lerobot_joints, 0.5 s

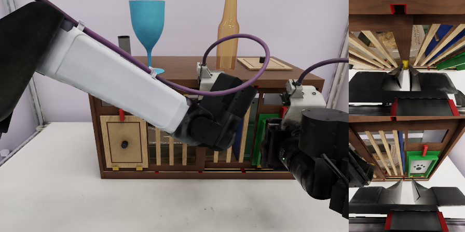R joints 37 65 14 44 35 4, 314 -197 156, 100 1 -9, 1 -100 0, 28. L joints -59 115 79 5 -57 -27, 378 -54 152, 96 3 -28, 3 -100 -1, 14. Camera -145 6 425, 92 2 -40, 2 -100 0
{"right_j1.pos": 36.8, "right_j2.pos": 64.9, "right_j3.pos": 14.0, "right_j4.pos": 44.0, "right_j5.pos": 35.5, "right_j6.pos": 3.7, "right_grip.pos": 33, "left_j1.pos": -58.5, "left_j2.pos": 115.1, "left_j3.pos": 79.0, "left_j4.pos": 4.8, "left_j5.pos": -56.6, "left_j6.pos": -26.7, "left_grip.pos": 17}

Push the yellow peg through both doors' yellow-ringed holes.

{"right_j1.pos": 36.8, "right_j2.pos": 64.9, "right_j3.pos": 14.0, "right_j4.pos": 44.0, "right_j5.pos": 35.5, "right_j6.pos": 3.7, "right_grip.pos": 33, "left_j1.pos": -57.8, "left_j2.pos": 115.7, "left_j3.pos": 78.7, "left_j4.pos": 5.7, "left_j5.pos": -55.5, "left_j6.pos": -26.4, "left_grip.pos": 39}
